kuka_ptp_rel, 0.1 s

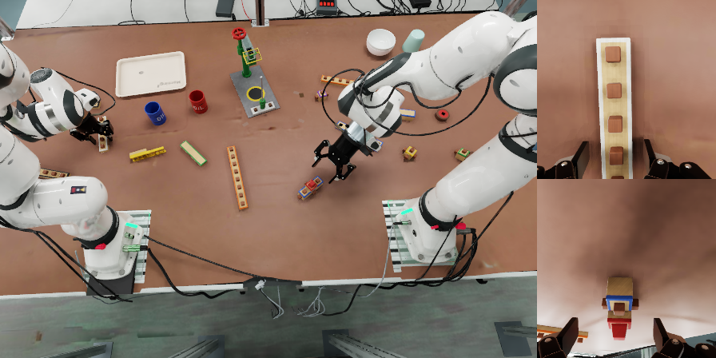R joints 23 5 20 -159 79 136 23, 160 -190 63, -42 56 -71, -80 -61 0, 80. L joints 6 11 9 -156 -6 165 9, 376 637 15, 0 0 -100, 19 -98 0, 60. Camera -257 11 1030, 39 -1 -92, -5 -100 -1

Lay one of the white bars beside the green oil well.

R: PTP_REL {A1 0.00, A2 0.03, A3 0.00, A4 0.05, A5 0.00, A6 0.00, A7 0.00}
R: GRIP(79.7)
L: PTP_REL {A1 0.01, A2 0.43, A3 -0.01, A4 0.29, A5 0.00, A6 0.02, A7 -0.01}
L: GRIP(56.2)
